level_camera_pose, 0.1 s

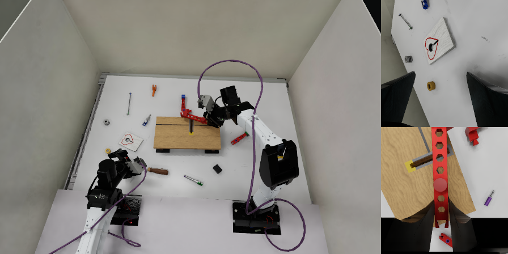R 90 850 482, -62 74 28, 38 -3 92, 22. L -305 921 331, 24 48 84, 41 74 -54, 85. Camera 984, 0 88 47, 100 0 0
R522712370438574528538497592022 L424730333524548584541574446085

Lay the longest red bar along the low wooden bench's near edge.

R510714353431572506510500600010
